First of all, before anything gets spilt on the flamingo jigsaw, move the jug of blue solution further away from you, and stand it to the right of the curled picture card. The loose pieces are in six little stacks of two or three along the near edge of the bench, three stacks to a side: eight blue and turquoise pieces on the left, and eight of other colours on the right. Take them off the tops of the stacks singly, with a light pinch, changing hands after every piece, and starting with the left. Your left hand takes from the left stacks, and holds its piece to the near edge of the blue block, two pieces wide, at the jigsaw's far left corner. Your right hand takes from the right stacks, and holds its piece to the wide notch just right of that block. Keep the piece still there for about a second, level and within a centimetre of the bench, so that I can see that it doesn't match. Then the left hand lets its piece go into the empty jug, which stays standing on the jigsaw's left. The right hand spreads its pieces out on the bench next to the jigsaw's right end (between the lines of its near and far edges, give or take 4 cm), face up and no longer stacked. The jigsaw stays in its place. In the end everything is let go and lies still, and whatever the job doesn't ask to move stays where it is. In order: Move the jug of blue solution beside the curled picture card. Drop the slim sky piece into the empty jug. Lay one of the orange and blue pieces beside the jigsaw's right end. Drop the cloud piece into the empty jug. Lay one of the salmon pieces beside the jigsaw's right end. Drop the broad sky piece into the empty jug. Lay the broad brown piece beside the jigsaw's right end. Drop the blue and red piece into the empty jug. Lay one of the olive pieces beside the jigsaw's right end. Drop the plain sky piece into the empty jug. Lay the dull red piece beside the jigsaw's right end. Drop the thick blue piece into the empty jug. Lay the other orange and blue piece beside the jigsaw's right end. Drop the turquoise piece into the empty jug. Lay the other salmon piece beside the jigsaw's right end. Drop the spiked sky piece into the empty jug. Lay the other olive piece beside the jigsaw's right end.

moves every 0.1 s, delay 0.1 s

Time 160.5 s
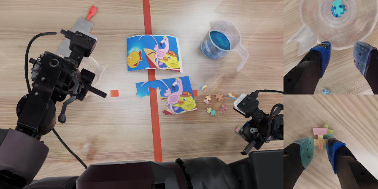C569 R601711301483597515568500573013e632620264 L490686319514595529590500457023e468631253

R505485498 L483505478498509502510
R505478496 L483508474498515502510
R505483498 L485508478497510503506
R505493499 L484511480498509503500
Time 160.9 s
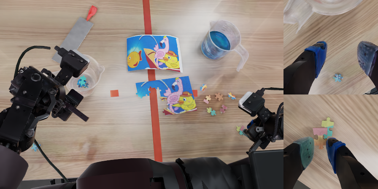C569 R601705300483597515568500574013e635616263 L485688310517596524581500441032e463625247

R503498499 L484515477499514502500
L484513479497510503500
L485514478496510502500
L486516478498514502500
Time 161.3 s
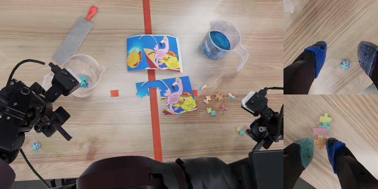C569 R602704300484597515568500574013e636614263 L480693303519596520571501429033e461620244

L486514480497509503500e493487502
L489511482497508502500e493487504
L487509487499510502500
L486508490500509502500
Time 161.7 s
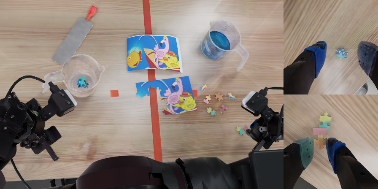C569 R602704300484598515568500574013e636614263 L476699295520597514559499419033e459617244

L490507490500507502500
L493503494500503501500
L494503494499503501500e496493506
L494504494499504501500e496492507
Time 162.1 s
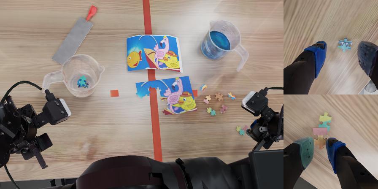C569 R602704300484598515568500574013e636614263 L473701291520597512551500414033e459616244

L492502497500504502500
L492501501501503502500
L494502499501503501500
L495502498501503501500
